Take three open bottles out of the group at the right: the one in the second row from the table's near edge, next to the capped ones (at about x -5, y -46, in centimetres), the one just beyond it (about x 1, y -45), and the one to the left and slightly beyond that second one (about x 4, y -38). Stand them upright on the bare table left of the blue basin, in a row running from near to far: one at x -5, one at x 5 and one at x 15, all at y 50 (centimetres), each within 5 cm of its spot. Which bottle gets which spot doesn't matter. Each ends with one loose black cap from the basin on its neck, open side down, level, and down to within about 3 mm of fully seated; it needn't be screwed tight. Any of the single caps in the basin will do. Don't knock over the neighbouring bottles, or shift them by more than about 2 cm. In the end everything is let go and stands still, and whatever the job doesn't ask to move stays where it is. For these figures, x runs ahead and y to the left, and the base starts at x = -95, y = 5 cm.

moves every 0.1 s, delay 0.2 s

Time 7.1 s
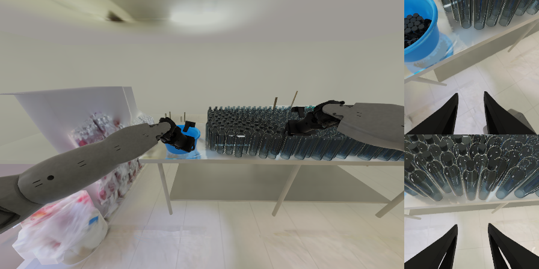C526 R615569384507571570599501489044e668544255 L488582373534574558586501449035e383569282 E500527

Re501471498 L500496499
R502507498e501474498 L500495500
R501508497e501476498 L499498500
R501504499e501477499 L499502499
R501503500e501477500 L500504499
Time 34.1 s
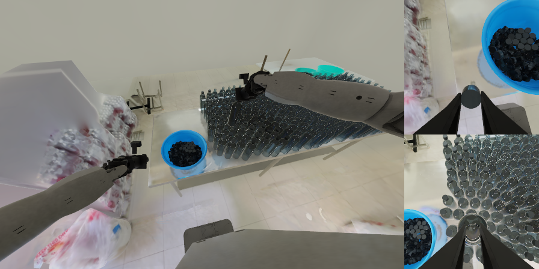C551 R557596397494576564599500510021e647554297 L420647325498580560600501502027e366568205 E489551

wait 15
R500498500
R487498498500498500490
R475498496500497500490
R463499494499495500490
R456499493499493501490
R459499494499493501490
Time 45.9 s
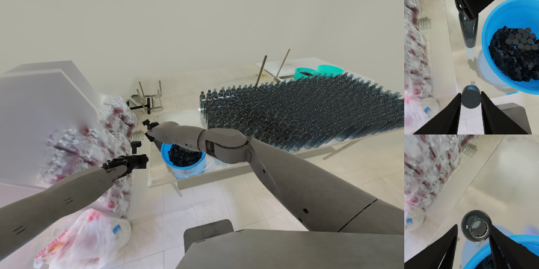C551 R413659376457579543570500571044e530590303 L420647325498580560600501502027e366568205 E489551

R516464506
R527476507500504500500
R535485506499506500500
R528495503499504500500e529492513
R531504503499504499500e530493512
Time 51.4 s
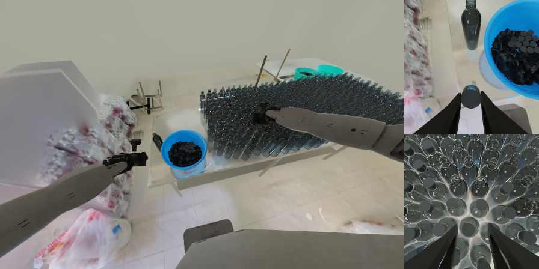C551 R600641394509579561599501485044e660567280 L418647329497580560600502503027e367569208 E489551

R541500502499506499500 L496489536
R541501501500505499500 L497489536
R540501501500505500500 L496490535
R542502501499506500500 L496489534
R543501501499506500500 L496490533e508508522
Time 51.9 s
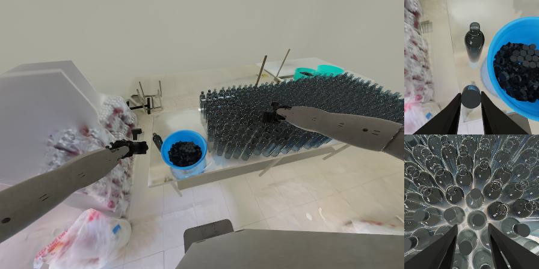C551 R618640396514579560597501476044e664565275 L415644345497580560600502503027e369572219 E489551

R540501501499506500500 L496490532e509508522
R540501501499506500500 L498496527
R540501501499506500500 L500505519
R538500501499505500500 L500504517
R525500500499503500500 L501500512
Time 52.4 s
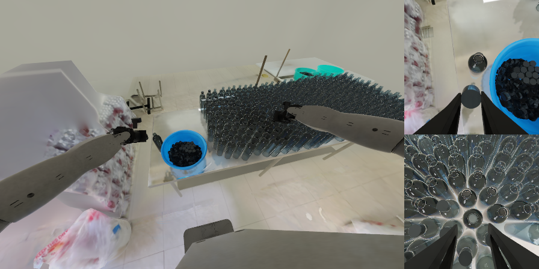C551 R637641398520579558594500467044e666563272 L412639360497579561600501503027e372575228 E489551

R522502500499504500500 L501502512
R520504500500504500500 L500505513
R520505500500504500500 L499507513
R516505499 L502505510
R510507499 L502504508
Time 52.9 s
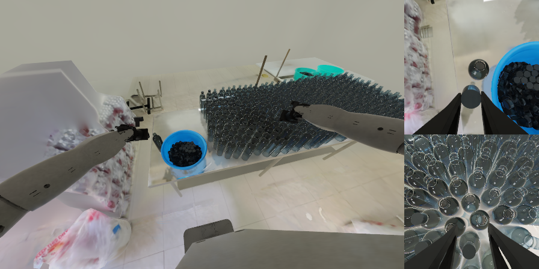C551 R650641398524579557592500460044e667563270 L411643365497580560600501503027e375577233 E489551

R507509498 L501504507
R505510498 L501504506
R505509498 L501504505
R504509498 L502504504e502495506
R503509499 L501504504e502495506
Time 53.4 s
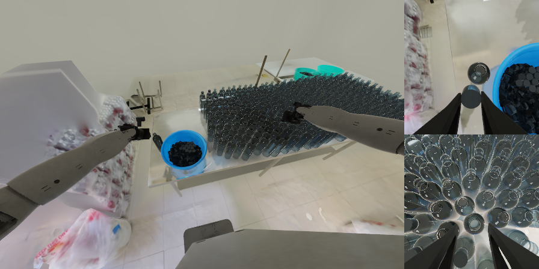C551 R654643399525579557591501459044e667563270 L411645369497580560600501503027e376578236 E489551

R503509499 L501500506
R502507498 L500495507
R501504498 L502495504
R500502498 L501496502
R500502499 L501497502
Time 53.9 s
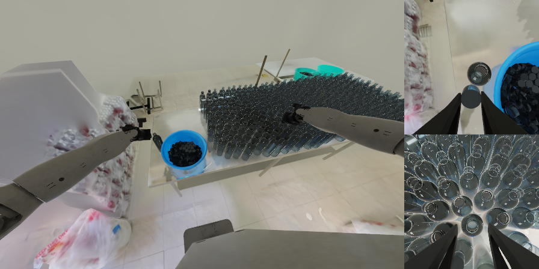C551 R656646399525579556591501459044e667564270 L412648369497581559600501503027e377578238 E489551

R500502499 L501497502
R500502499 L501497502
R500501498 L501497501
L501497501
L500497501
L500497501
L500498500
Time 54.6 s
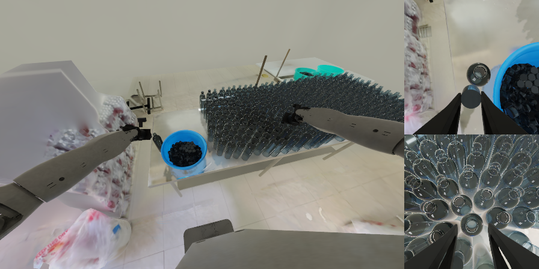C551 R656647399525579556591500459045e667564270 L412648370497580559600501503027e377578238 E489551

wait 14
L504489496
L508479491
L513479496
L508486503
L504494504
L503501503
L502504504
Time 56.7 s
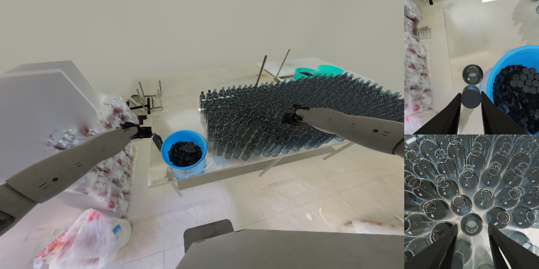C551 R656647399525579556591500459044e667564270 L416642369498580560600501503027e376577238 E489551

L500506505
L501506505
L501506505
L502506505
L501503503
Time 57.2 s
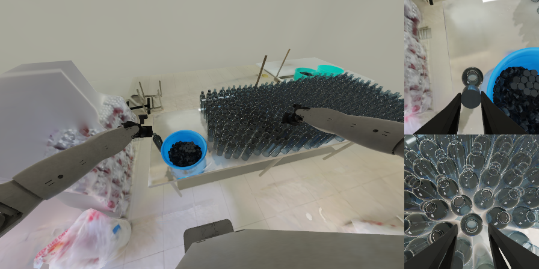C551 R656647399525579556591500459045e667564270 L416643371497580560600501503027e377577240 E489551

Le500495503
Le499494502
hold
L500494503
L499495502
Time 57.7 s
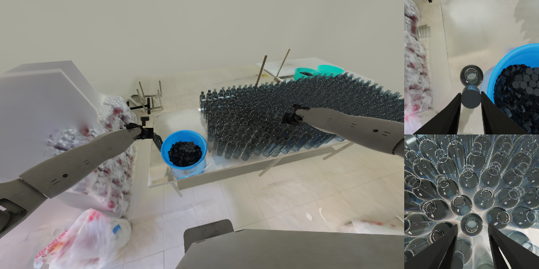C551 R656647399525579556591500459045e667564270 L416647371497581559600501502027e378578241 E489551

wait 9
L500498500
hold
L500498500
hold
hold
hold
hold
L501498500
hold
hold
R500509502 L500503505
R501520503 L500507510
R500525502 L501510513
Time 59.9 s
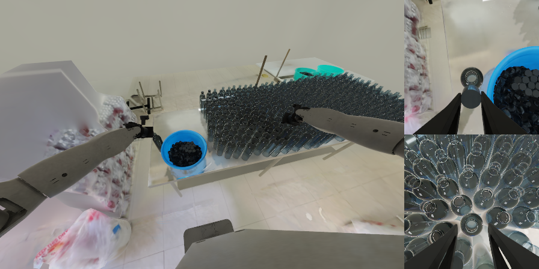C551 R656647399525579556591501459045e667565270 L416646372498580560600501503027e378577242 E489551

R497524500 L503510513
R498518501 L503509511
R499515502 L502509508
R500510500500501500468e497509501 L502509504
R499503500500500500468e498507499 L502508501
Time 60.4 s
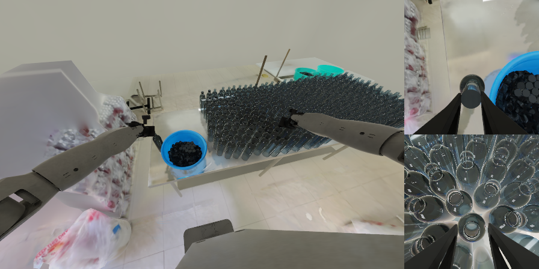C551 R656657399525579556591500459045e664568273 L415650378498580560600501503027e381579246 E489551

R500502498499500500480 L502507499498501500490
R501502497499500500491 L501507499496501500490
R500500499499500500492 L501504500491500500490
R500500499499500500492 L501502501487500500490
R501493500 L503500503486500500490
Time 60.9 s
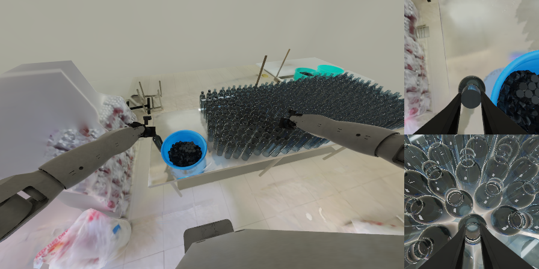C551 R656659400525578557591501459021e664570273 L415653378498582557600501503027e383580248 E489551

R501486501 L503499504486501500490
R501477501 L503500503486501500490e513484526
R500470501 L502500503486500500490e513481527
R503457505 L501497504491500500490
R503446509504501500490 L502497505496500500490
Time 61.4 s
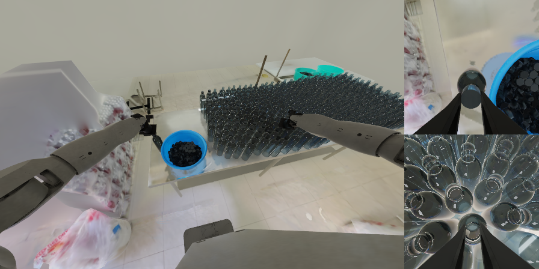C551 R655658398525581553591499460021e664570272 L416655378499593535600501502027e388578257 E489551

R502453512505501501490 L503501500
R501452513505501501490 L500505498
R500452509504501501490 L501505498e501494503
R501448508503501500490 L502506498e502494504
R503442511505501500490 L502502499
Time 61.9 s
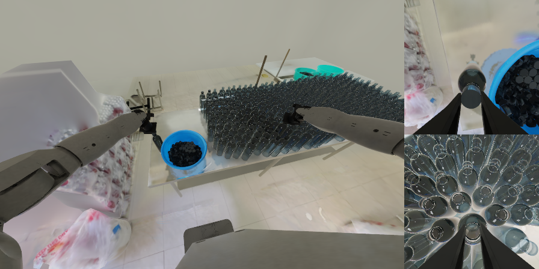C551 R655645397525582552591498459021e667565270 L415655380498595530600501503027e390574262 E489551

R502440511505501500490 L501502499
R501443509505500501490 L502502499
R502444508504500501490 L502501499
R503443508504501500490 L502501498
R503443508504501500490 L501501498
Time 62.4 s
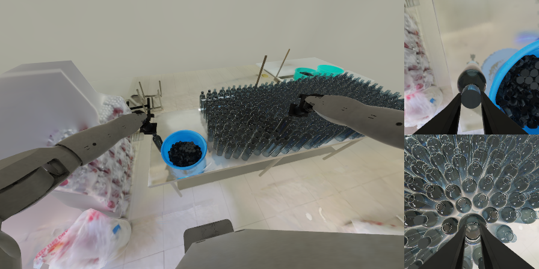C551 R655628398524582553592499460021e669560267 L415656380499595530600501503027e390573263 E489551

R501444508505500500490 L501501498
R501449508505500501490 L501500498
R502454507504500500490 L501500499
R502460506504500500490 L501500499
R502466506504501500490
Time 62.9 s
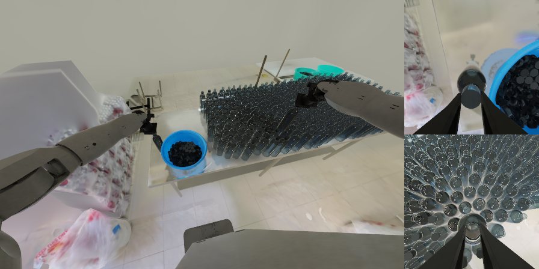C551 R655611398524581553592499461021e671557265 L416656380499595530600501503027e390573263 E489551

R501469506505500501490
R501471505504500500490
R502471505504500500490
R502471506504500500490
R501472506505500500490
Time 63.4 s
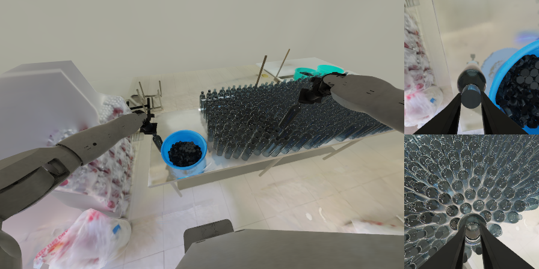C551 R655604398524581554592499462021e671555265 L416656380498595530600501503027e391573263 E489551

R501473505505500500490
R501473505504500500490
R503475506504500500490
R502477506504501500490
R502480505504501500490
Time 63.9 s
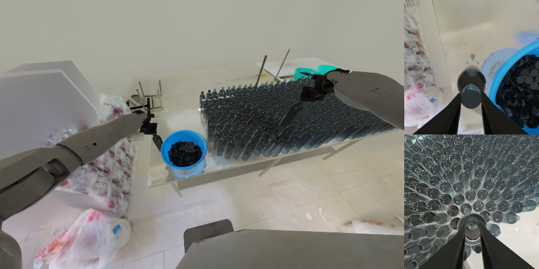C551 R655601398523581554593499463021e671555264 L416656380498595530600501503027e391573263 E489551

R502481505504501500490
R502481506504501501490
R502481505504501500490
R502484505504501500490
R502490503
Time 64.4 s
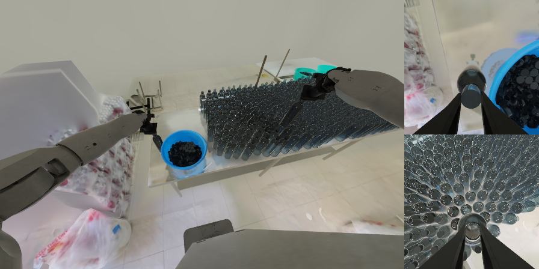C551 R655599399523580555593499463021e671554264 L416656380498595530600501503027e391573263 E489551

R500496500
R499498500
hold
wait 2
R487498500500498500490 L500499499499500500517
R474498499500496500490 L500499499499500500517
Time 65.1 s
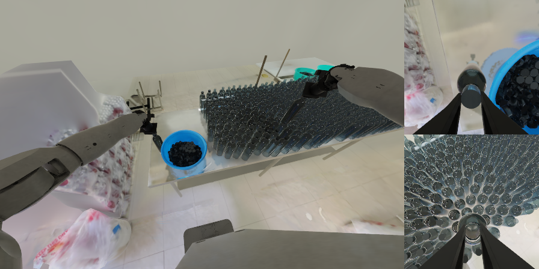C551 R656596400524578557592500462021e671554264 L416656380498595530600501503027e391573263 E489551

R463498499500494501490 L500499500500500500514
R459498500501494501490 L498494504
R460498501501495500490 L497490505
R459498501501495500490 L497483504504500500500
R459498500500494500490 L498475504506500500500
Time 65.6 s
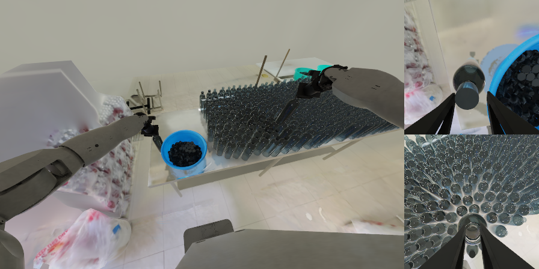C551 R644596399520578559595500468021e671554265 L417659378499596527600500502043e391574263 E489551

R460498500501494500490 L498472502507500500500
R460498500501494500490 L491468498508499501500
R460497500501494500490 L489466493509499501500
R461497500500495499490 L487465491509500500500
R460497500501495500490 L480474487507497501500
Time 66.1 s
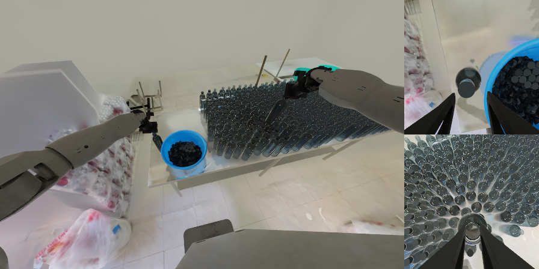C551 R625596399514578561597501476021e668555270 L417649379499593537600500501043e386571258 E489551

R459497500501494500490e492494514 L476484482506494501500
R459498499501494500490e492493514 L477492480505493501500
R459494500501494500490 L478495478503494501500
R456489502502494500490 L477498476502495501500
R457491501502494501490 L478497477502496500500
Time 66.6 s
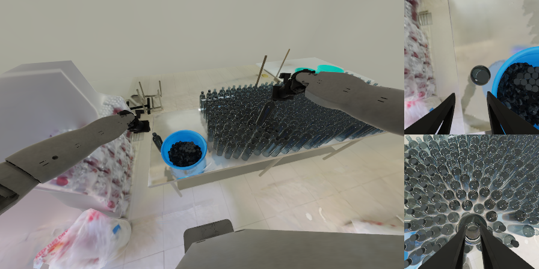C551 R608597398510578562599500484021e665555275 L409639372495588548600502508043e378567246 E489551

R458497499501493500490 L476496478502495500500
R459499498500493500490 L476496479502495500500
R461499498500494499490 L479496480502495500500
R460498498501494499490 L480496481501496501500
R457498497501493500490e487491517 L481496481501496501500
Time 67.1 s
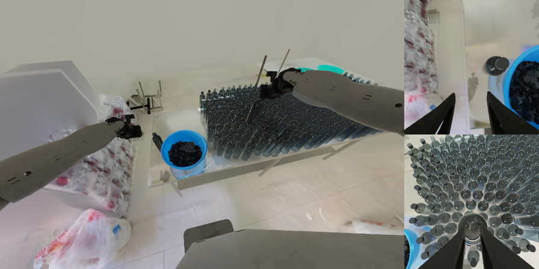C551 R589595398503577564600501494021e660556282 L399638362491586550599501515043e372566235 E489551

R459498497501494500490e487490517 L482496482502496500500e493500478
R459494497501494500490 L482496482502496500500e494500478
R457489499503493500490 L482500481501496501500
R458493497502493500490 L483501481500496501500
R459498495500493500490 L484499483501497500500
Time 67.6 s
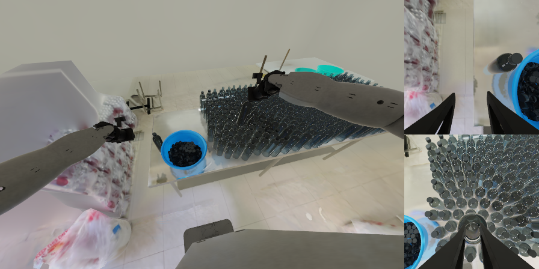C551 R571596396497576565600501503021e654554290 L391636355488584552598501521043e369565225 E489551

R459498494500494500490 L484497484501497501500
R459498494500494499490e482493517 L484497485501497501500
R459498493500494500490e482492517 L486498486501497500500
R458496493500493500490 L487498486501497500500
R459494494501494500490 L487498486501497500500
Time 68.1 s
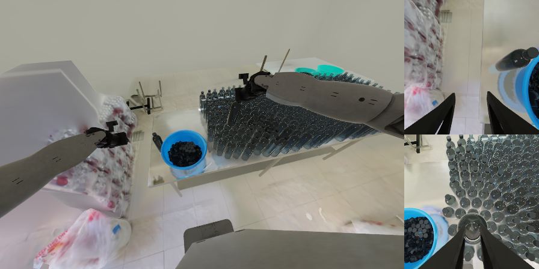C551 R553597394491576564599500513021e647554297 L384636348484583553596501526043e367564217 E489551

R460496493501494500490 L487498486501497501500
R459498491500493500490 L488498487501497501500
R461499491500493500490 L489499487
R461499490500493499490 L488499488501498500500
R460500489500493499490 L488498488501497500500
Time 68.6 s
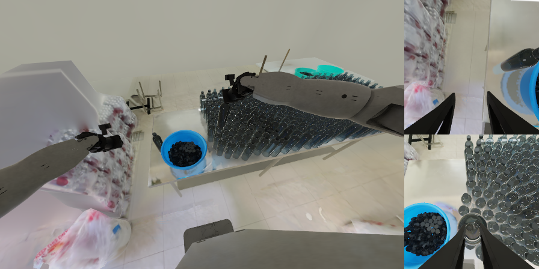C551 R535596390485576563597501523021e639554304 L379635343482582554595501530043e366562211 E489551

R461500488500493499490 L489498488
R461500488500493499490 L490498489500498501500
R461501488500493499490 L490498489501498501500
R461501488500493499490 L491499490501498500500
R462501488500493499490 L491499489500498500500
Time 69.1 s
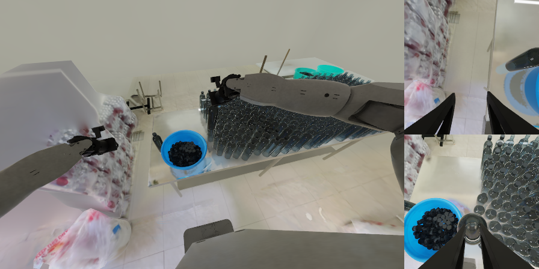C551 R517596385478576561594501533021e629554310 L374635338480581554594501534043e365561206 E489551

R462502488500493499490e476494512 L491499490500498500500
R462502489500494500490e475494512 L492498491501498500500
R461500489500494500490 L492499491
R460497489500494500490 L492499491501498500500
R461498488500494500490 L492498491
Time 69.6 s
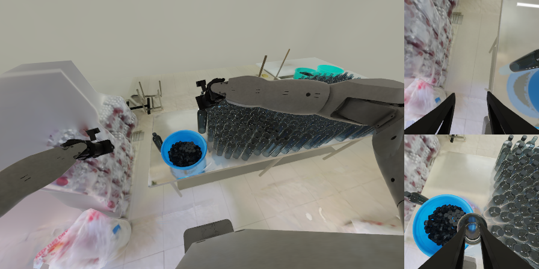C551 R500598380472577558590501543021e618553316 L371634334478581555593501536043e364560202 E489551

R461500487500494499490 L493498491500498501500
R461501487500493499490 L493499491
R462502488500494499490 L494499492500498500500
R462503487499494499490 L495499495
R461504487499494499490 L497499497
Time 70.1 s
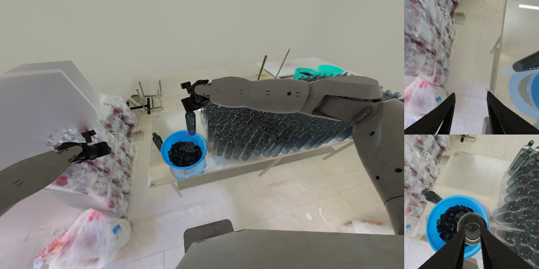C551 R482598375467577555586501551021e606553320 L368634331476580555592501539043e364559199 E489551

R462505486499494499490 L499499498
R461505485499494499490
R461506485500494499490 L499499498
R463506486500494499490
R462506485499494499490
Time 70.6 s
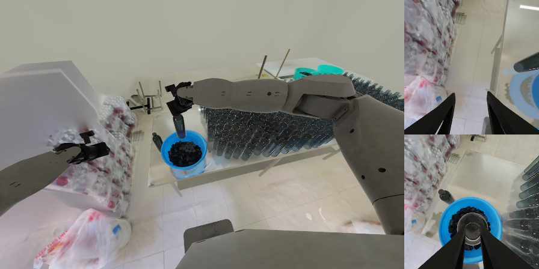C551 R465599369463577551581501558021e592554324 L367634330476580555592501539043e364559198 E489551

R462506486499494499490
R462506486499495499490
R462506485499494499490
R462507484499494498490
R462506485499494499490
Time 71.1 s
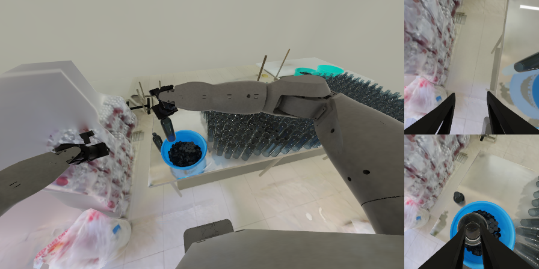C551 R448600364459578547576501565021e578555325 L367634330476580555592501540043e364558198 E489551

R462508485500494499490e466508497
R462510485499493499490e467509495
R464512484499493498490
R466517485499494499490
R468521486500495499490
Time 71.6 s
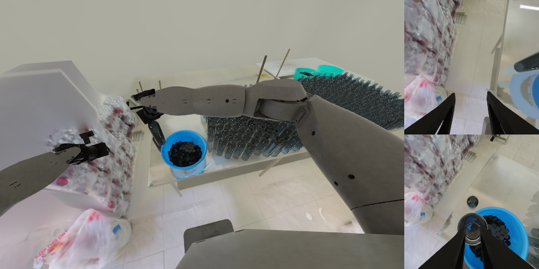C551 R431603359455579542569501572021e563557324 L367634330476580555592501540043e364558198 E489551

R472526488499496499490
R479533489
R484536491
R488537493e486527491
R493539495e490530491
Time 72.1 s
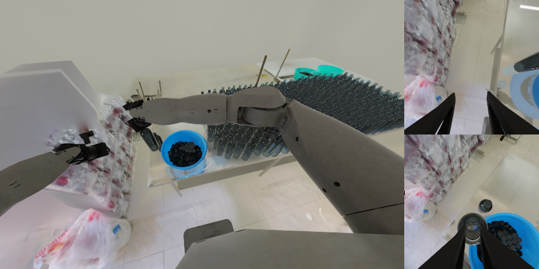C551 R418614354453579539565501576021e551562321 L367634330476580555592501540043e364558198 E489551

R496542495
R498542494 L500498501
R498540496
R497538496e495532488
R497537495e495535486
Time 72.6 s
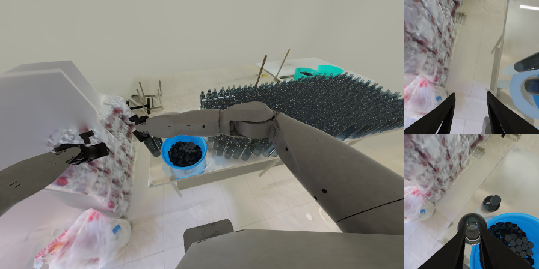C551 R416632354454579539565500576021e548574317 L367634330476580555592501540043e364558198 E489551

R499541493
R499542490
R498532493
R495516495e495521488
R495511495e496521488
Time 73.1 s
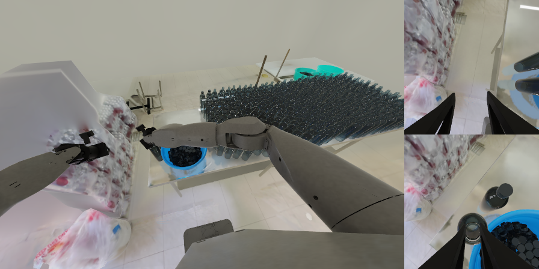C551 R417650354454580539565500576021e546586313 L367634330476580555592501540043e364558198 E489551

R497516493
R499518491
R498513492 L500498500
R497507494e498511492
R496506494e498512492
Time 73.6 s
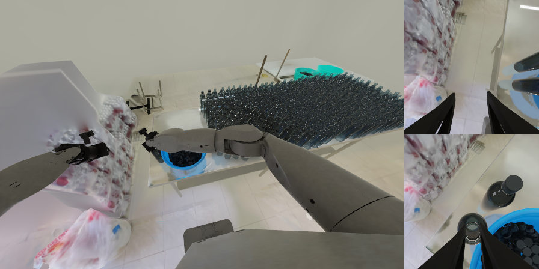C551 R417657354454580539565500576021e546593309 L367634330476580555592501540043e364558198 E489551

R498511492
R499513490
R498510492
R499509492
R499508490
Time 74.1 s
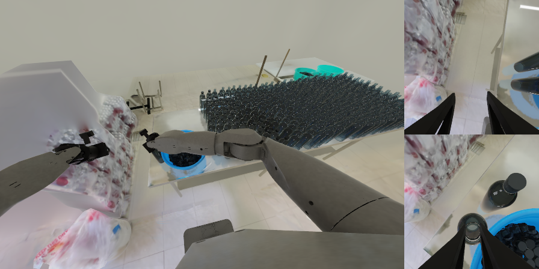C551 R417659355454579540565500576021e546596307 L367634330476580555592501540043e364558198 E489551

R499507491e499506495
R499508492e499506495
R500507493
R500509491
R499505493
